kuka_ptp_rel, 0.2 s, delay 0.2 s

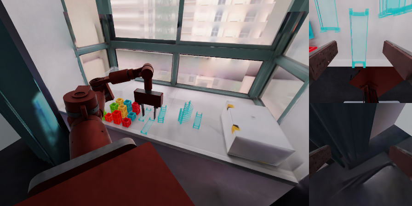R joints 113 -77 -85 -78 17 53 -9, 613 -404 -99, 76 1 -65, 1 -100 0, 94. L joints 5 16 -18 -104 -92 102 -69, 369 591 87, 0 -1 -100, 62 -78 1, 70. Torso joints 480. Base. Head 58 33. Camera 78 45 589, 43 71 -55, 86 -52 0

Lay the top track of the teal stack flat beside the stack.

L: PTP_REL {A1 -2.95, A2 5.71, A3 4.03, A4 11.71, A5 0.90, A6 -1.21, A7 3.32}
L: GRIP(70.5)
